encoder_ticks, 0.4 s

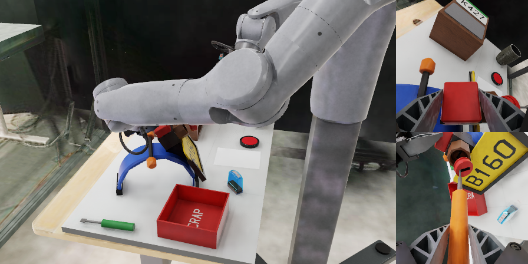R joints -91 -28 50 -122 130 23 -29, 271 -48 247, 20 71 -68, -24 -64 -73, 20. L joints 51 -67 -42 -52 -24 31 -66, 440 20 191, -6 -79 -61, -80 -32 50, 42. Camera 131 865 680, 20 -85 -49, -97 -23 0
1017,1732,2614,655,3531,2309,1722,20,2626,1288,1575,1455,1775,2400,1301,42

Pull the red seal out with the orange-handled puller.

1007,1749,2617,640,3533,2301,1730,0,2627,1289,1575,1455,1776,2401,1303,0
